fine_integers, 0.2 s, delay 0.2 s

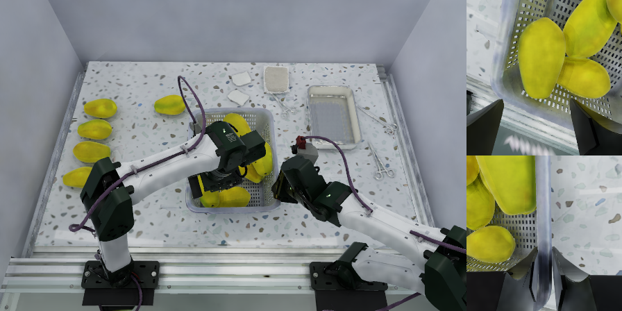R 221 -119 96, 65 26 -71, 2 -94 -33, 14. L 196 62 145, 27 27 -92, 39 -91 -15, 75. Camera -159 7 962, 49 0 -87, 1 -100 0
22146,-11904,9640,-26373,1427,-9844,1440,19594,6227,14509,-28340,-5359,-4705,7546

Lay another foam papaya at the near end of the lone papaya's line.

22168,-11914,9637,-26358,1444,-9829,0,20757,6588,10993,-28759,-5042,-4671,7598
